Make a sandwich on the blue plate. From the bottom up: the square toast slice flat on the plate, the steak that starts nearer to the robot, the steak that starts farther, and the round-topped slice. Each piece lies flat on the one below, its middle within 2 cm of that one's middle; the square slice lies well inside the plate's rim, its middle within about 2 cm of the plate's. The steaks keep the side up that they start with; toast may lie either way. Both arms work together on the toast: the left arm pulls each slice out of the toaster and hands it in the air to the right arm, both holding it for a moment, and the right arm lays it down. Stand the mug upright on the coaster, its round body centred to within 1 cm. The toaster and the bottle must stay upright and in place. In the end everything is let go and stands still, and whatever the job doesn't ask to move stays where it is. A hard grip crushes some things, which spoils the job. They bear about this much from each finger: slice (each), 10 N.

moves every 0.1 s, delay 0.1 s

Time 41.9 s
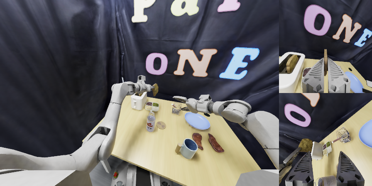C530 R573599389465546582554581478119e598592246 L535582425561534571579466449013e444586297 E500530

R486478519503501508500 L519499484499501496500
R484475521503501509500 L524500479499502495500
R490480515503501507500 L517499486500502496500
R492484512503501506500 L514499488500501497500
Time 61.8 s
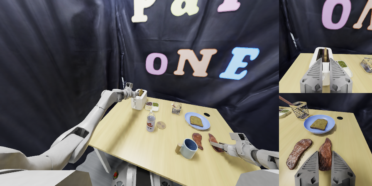C530 R640661335503578563599504490057e612564206 L492605439536543582592494462030e417579296 E500530

R500472500
R500465500
R499467498
R499482498
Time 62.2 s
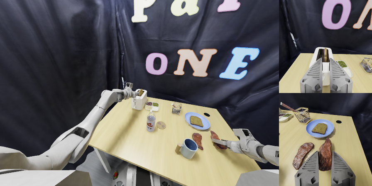C530 R640648335503578563599504490057e613561204 L492605439536543582592494462030e417579296 E500530

R499495498
hold
hold
R501498501
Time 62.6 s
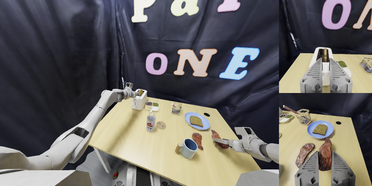C530 R640647334503578563599504490057e613560204 L492605439536543582592494462030e417579296 E500530

R501498501
R501498501
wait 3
R498500515500503500500
R497500530500505500500
R495499540500505500500
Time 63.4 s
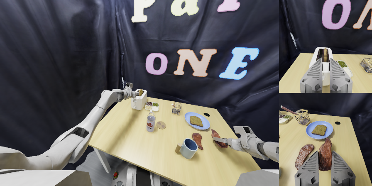C530 R639648339505578562599504486057e614562208 L492605439536543582592494462030e417579296 E500530

R498497531501503500500
R498496531501503499500
R497500534500505500500
R497497542501506500500
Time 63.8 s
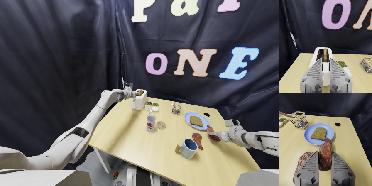C530 R638649350509579561598505480057e617566219 L492605439536543582592494462030e417579296 E500530

R500494532502504499500
R500493533502503499500
R498498535501505500500
R499493543502506499500e499512541
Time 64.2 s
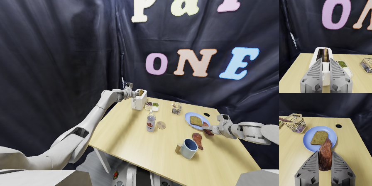C530 R636651363514579560596504472057e617570232 L492605439536543582592494462030e417579296 E500530

R501490535502504499500e498510530
R500490535502504500500
R499496536501505500500
R499492540502505500500
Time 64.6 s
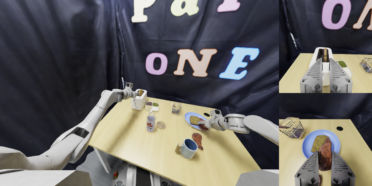C530 R635651375517579559594504467057e616574244 L492605439536543582592494462030e417579296 E500530

R501488535503505499500
R501496526502504500500
R499504520
R501505517501502500500
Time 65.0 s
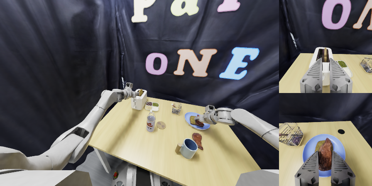C530 R634651383520579559593505463057e614577253 L492605439536543582592494462030e417579296 E500530

R501503515
R501502512501502499500
R502500508
R502502504
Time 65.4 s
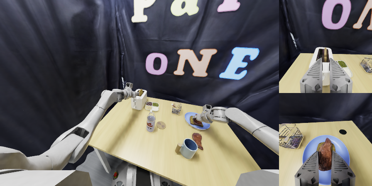C530 R634652388521578559592505461057e612579257 L492605439536543582592494462030e417579296 E500530

R503505502
R502506501
R502505502
R502506502
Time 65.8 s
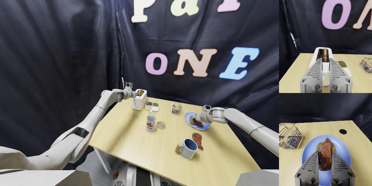C530 R634654388521578559592505461057e611579257 L492605439536543582592494462030e417579296 E500530

R502505502
R502502501500500500519
R501501501500500500519
R501501501500500499513
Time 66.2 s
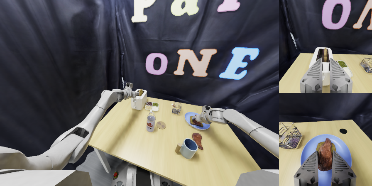C530 R634655388521578559592505461074e611580257 L492605439536543582592494462030e417579296 E500530

hold
hold
hold
hold
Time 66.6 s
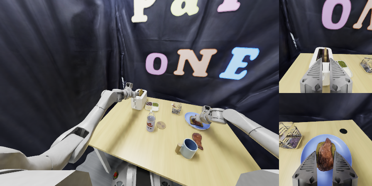C530 R634655388521578559592504461075e611579257 L492605439536543582592494462030e417579296 E500530

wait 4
R498486496500500500510
R496472492500500500510
R489480480500500501506
R483496469
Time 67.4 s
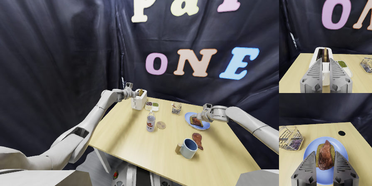C530 R634647386522577560592505460084e612578254 L492605439536543582592494462030e417579296 E500530

R481505467
R481506466499501501500
R480505465
R479506467
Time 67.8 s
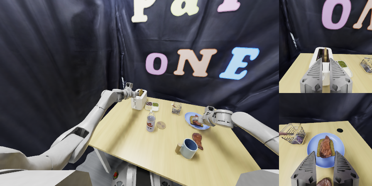C530 R627647372523577559591504459084e612579241 L492605439536543582592494462030e417579296 E500530

R480506467
R480504465499501501500
R481505467
R480505468
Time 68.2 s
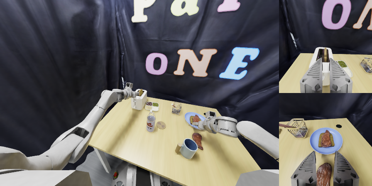C530 R620648360523578559591504458084e610579230 L492605439536543582592494462030e417579296 E500530

R482503468
R485503470500501500500
R491502480
R492501485
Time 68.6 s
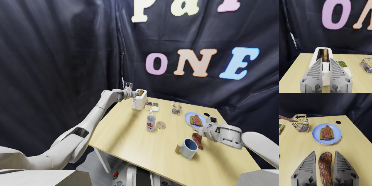C530 R614649351524578558590505457084e608579221 L492605439536543582592494462030e417579296 E500530

R493499486
R493500485
R495500488
R496500490
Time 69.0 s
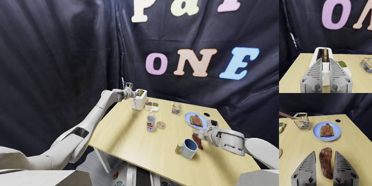C530 R612649346524578558590505457084e606579217 L492605439536543582592494462030e417579296 E500530

R497499493500501500500
R498499494
R497499495
R497499494
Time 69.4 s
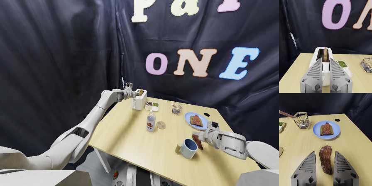C530 R610650343524578558590505456084e605578214 L492605439536543582592494462030e417579296 E500530

R497499494
R498499495
R500499498
hold
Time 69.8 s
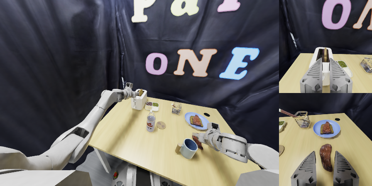C530 R610650342524578558590505456084e605578213 L492605439536543582592494462030e417579296 E500530

R501498500
R501498500
R500498500
hold
hold
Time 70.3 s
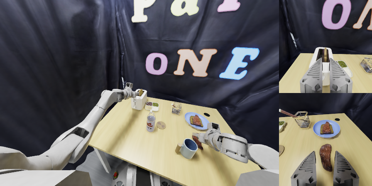C530 R610649342524578558590505456084e605578213 L492605439536543582592494462030e417579296 E500530

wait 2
R505511508
R509522516499499500500
R507525515
R505522510
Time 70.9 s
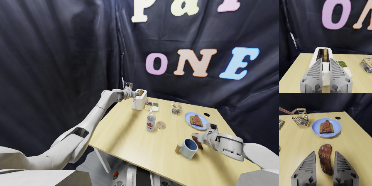C530 R612656345524578557590504457084e605580215 L492605439536543582592494462030e417579296 E500530

R501517504
R500512502
R499507502500500501495e494506500
R499503501500500501495e494505499
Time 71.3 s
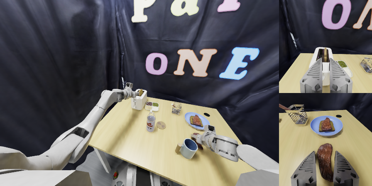C530 R613661346524578558590504457083e604581217 L492605439536543582592494462030e417579296 E500530

R499501501500500500492
R500500501500499500492
R499501501500499500492
R500501500500500500492
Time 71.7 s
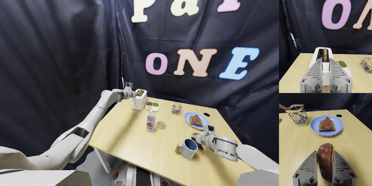C530 R612661347523578558590505457070e603582217 L492605439536543582592494462030e417579296 E500530

R500501499500500500492
R499501499500500500492
R499501500500500500492
R499501500500500500495
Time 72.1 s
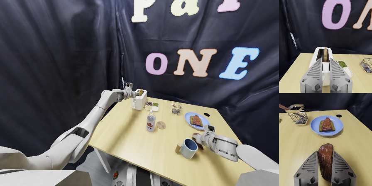C530 R613661347524578558590505457063e603582217 L492605439536543582592494462030e417579296 E500530

R499501500500500500495
R499487499500500500506
R499473499
R499465500
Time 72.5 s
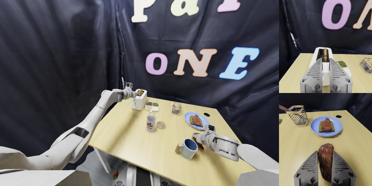C530 R613656347524578558590505457063e604581217 L492605439536543582592494462030e417579296 E500530

R498466500
R498480500
R497493500
R498499499
